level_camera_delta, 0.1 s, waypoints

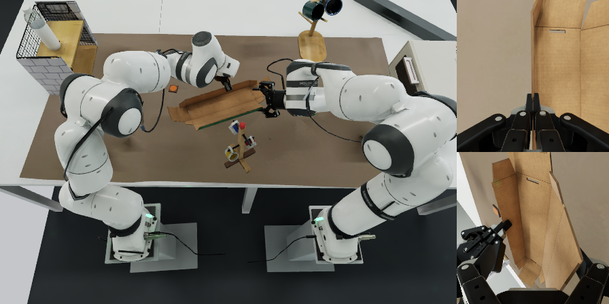R 115 990 679, -70 58 41, 23 74 -64, 88. L 2 1019 767, 26 95 15, 34 5 -94, 4. Camera 1079, 0 92 40, 100 0 0

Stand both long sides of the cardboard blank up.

R497512542498496504500 L500500500499500500496
